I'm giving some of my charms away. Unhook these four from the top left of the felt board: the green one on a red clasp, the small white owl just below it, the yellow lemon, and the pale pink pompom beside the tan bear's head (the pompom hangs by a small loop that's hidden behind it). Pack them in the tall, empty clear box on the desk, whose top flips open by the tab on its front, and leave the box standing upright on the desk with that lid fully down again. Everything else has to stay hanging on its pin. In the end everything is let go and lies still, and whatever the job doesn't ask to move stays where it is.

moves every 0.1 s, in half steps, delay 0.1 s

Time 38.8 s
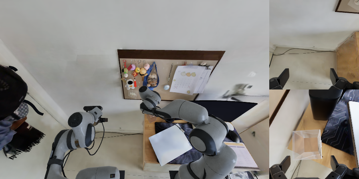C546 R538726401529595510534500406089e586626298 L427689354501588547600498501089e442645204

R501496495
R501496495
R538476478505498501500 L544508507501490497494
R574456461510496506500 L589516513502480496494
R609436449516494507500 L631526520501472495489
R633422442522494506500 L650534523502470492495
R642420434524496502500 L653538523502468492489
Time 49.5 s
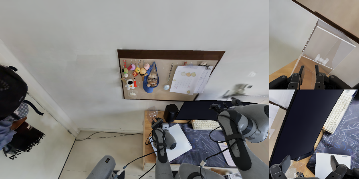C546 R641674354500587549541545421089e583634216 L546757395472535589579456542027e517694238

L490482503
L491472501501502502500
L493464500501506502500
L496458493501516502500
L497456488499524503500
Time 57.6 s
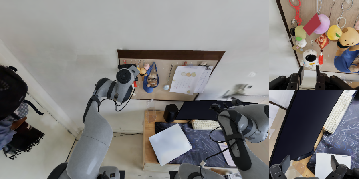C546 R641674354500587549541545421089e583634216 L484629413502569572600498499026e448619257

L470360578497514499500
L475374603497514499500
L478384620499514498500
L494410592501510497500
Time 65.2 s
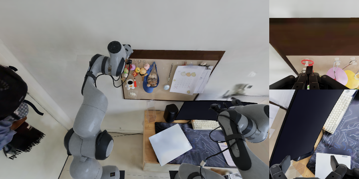C546 R641674354500587549541545421089e583634216 L478616442505571571600500492003e445622291

L501488497
L500490496
L500492488
L498492480
L497492472
L496494465
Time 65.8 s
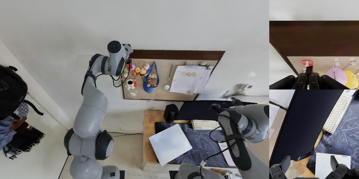C546 R641674354500587549541545421089e583634216 L478615442505570571600500492003e445622291

L496494465
L494498462
L493502460
L493506457
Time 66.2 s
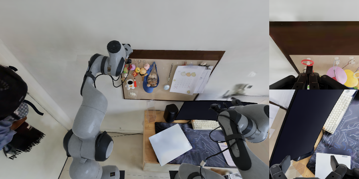C546 R641674354500587549541545421089e583634216 L477614440504570571600501493003e445621289

L492506456
L493506460
L494504466
L497502472
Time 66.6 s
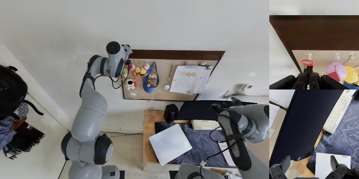C546 R641674354500587549541545421089e583634216 L476615438504570571600501494003e446620286

L499502475
L500500477
L500500477
L498500478
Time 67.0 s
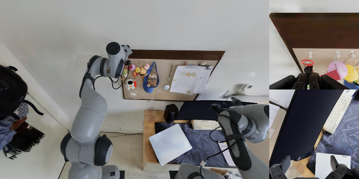C546 R641674354500587549541545421089e583634216 L476615438504570571600501494003e446620285

L498500478
L498500478
L500498477
L500498477
L498498480
L499500482
L498500485
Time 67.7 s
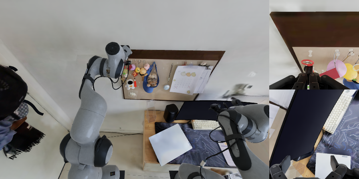C546 R641674354500587549541545421089e583634216 L476615436505570571600501493003e446620284

L499500487
L499500487
L499500487
L499500487
L499500487
L499498487
L497498488
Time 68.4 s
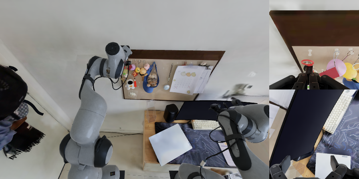C546 R641674354500587549541545421089e583634216 L476615436505571570600500492003e446620284

L497498490
L499500494
L498500497
hold
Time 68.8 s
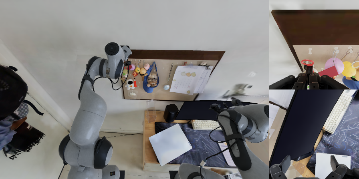C546 R641674354500587549541545421089e583634216 L476615435505571571600500492003e446619282

hold
L497498460
L494498422
L499508392
L504520372
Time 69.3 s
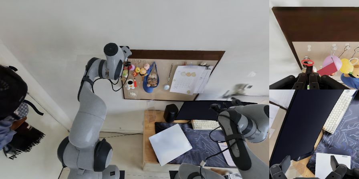C546 R641674354500587549541545421089e583634216 L477615429507571570600499491003e447619276

L528554383501492502497
L550586403501488502497
L570612433501484502497
L584624453500484500497
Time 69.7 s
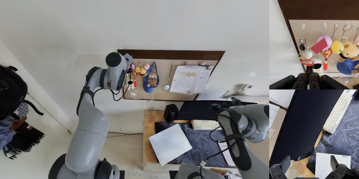C546 R641674354500587549541545421089e583634216 L483623414505571570600499494003e450618260

L583624467501482502497
L580616474502482503497e518506475
L576608476505482504497e517504485
L580600474505482504497
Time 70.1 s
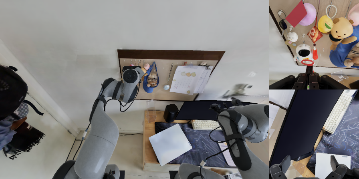C546 R641674354500587549541545421089e583634216 L497643410500572569600499501003e454619254

L584598473505484504497
L587596474506484503497
L586594480506484503497
L584596485505486501497
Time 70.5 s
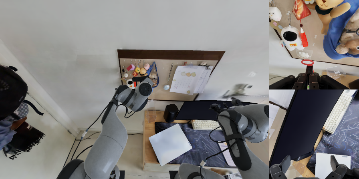C546 R641674354500587549541545421089e583634216 L510661404494572569600501508003e457620254

L584598492505486501497
L589600501506486499497
L591604509505488497497
L594608514503492494497
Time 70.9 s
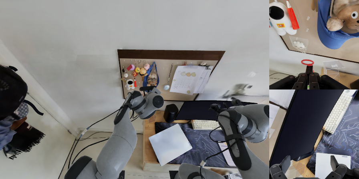C546 R641674354500587549541545421089e583634216 L520680400485570570598504517003e462621258

L591610520502494492497
L582598521499496491497
L571566525499496487497
L580558529498496480497
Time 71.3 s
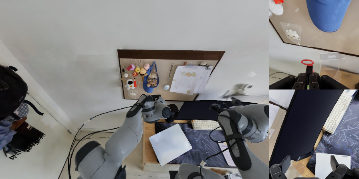C546 R641674354500587549541545421089e583634216 L527701399478566571597510521003e460621273

L586564540496494477497e418548730
L589600540493492481497
L591630537492490486497
L577596531496492489497
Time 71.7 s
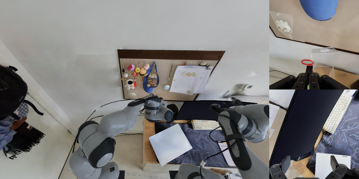C546 R641674354500587549541545421089e583634216 L535713401480568570597505523003e452625296

L558548531498492489497
L539502535502494492497
L526472536508494493497
L522464533509494495497
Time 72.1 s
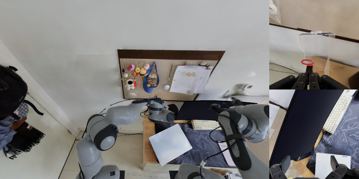C546 R641674354500587549541545421089e583634216 L540723401481572567597504524003e452631308

L522468529509496495497
L520472526509496495497
L520474526509496495497
L520474526509496495497
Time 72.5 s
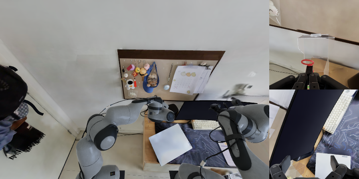C546 R641674354500587549541545421089e583634216 L540722402481572567597503525003e452631308

L520474526509496495497
L520474526509496495497
L520474526509496495497
L519480521507496496497
L517490513
L511502507
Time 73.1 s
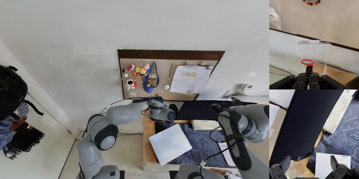C546 R641674354500587549541545421089e583634216 L542718404480569570597501526003e453631309

L508508505
L505508504
L505506504
L504504502
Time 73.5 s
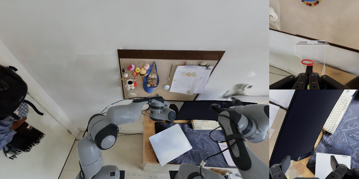C546 R641674354500587549541545421089e583634216 L542719404481569569597501526003e453631310

L504504502
L504504502
L504504502
L504504502
L503504501
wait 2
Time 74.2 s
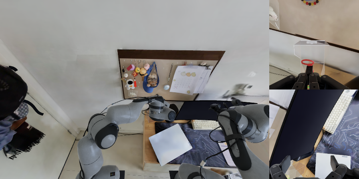C546 R641674354500587549541545421089e583634216 L542719405481570569596500526003e453632310

hold
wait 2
L497522511
L494544522
L493570527
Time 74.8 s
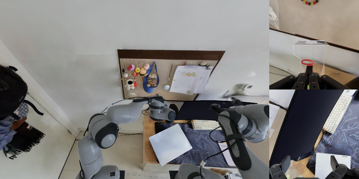C546 R641674354500587549541545421089e583634216 L542720406481569570596500526003e453633312

L494586529498502501497
L499590522
L504588514
L508580509
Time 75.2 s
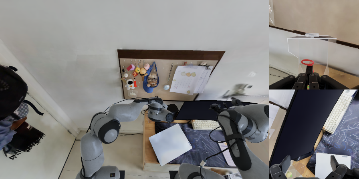C546 R641674354500587549541545421089e583634216 L540733409479568570596502527003e454638318

L509576507
L508550505e514516512
L505546504e514512508
L506538506
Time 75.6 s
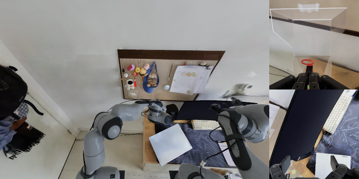C546 R641674354500587549541545421089e583634216 L541744410479569569596502527003e456642322

L503536505
L505526504
L505526504
L505524504
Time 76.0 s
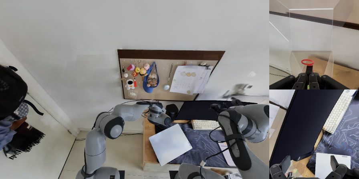C546 R641674354500587549541545421089e583634216 L540748410479568570596503527003e458644323

L505522504
L505522504
L505520504
L505520504
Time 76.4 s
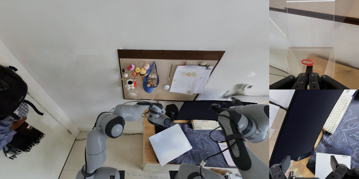C546 R641674354500587549541545421089e583634216 L540752410479568570596503527003e458646325

L505520504
L504514502
L504508502
L504502502
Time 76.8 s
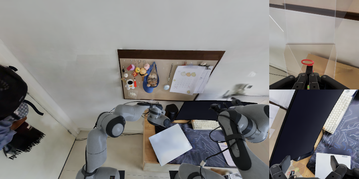C546 R641674354500587549541545421089e583634216 L540754410479568570596503527003e459647326

L505500504
L505498504
hold
hold
